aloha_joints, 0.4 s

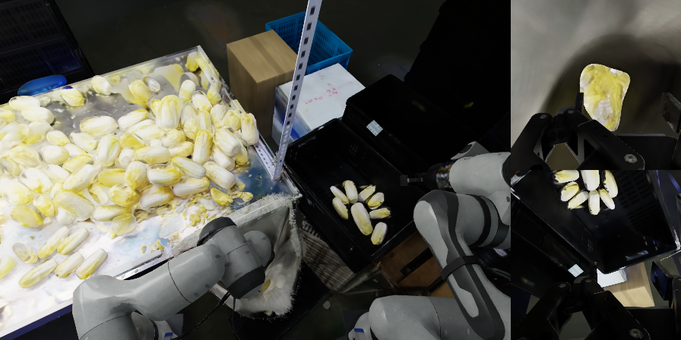R joints -3 -64 -8 -162 -4 127 -7, 349 -424 389, 49 0 -87, -1 100 0, 57. L joints -61 79 6 -109 -39 174 6, 287 101 -341, -7 20 -98, 41 90 15, 78. Camera -85 31 1121, 55 -1 -84, -2 -100 0
[-1.062, 1.374, 0.109, -1.896, -0.689, 3.035, 0.102, 0.89, -0.057, -1.113, -0.135, -2.820, -0.063, 2.209, -0.121, 0.65]

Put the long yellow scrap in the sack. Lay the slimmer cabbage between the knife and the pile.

[-1.158, 1.086, 0.156, -2.194, -0.785, 3.000, -0.060, 0.89, -0.057, -1.113, -0.135, -2.820, -0.063, 2.209, -0.121, 0.66]
